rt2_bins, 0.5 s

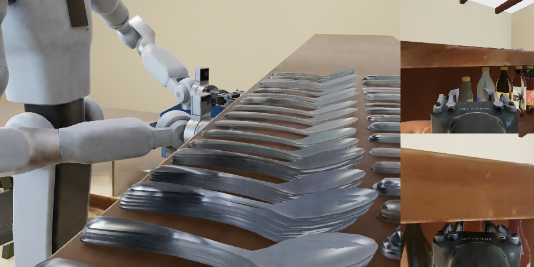R 660 -170 246, 94 -32 8, -32 -95 0, 35. L 498 231 230, 85 -52 7, -52 -85 0, 51. Camera 698 -879 494, -29 91 -31, 95 31 0

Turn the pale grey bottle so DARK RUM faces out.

0 128 128 131 129 129 173 255 128 128 128 128 128 128 125
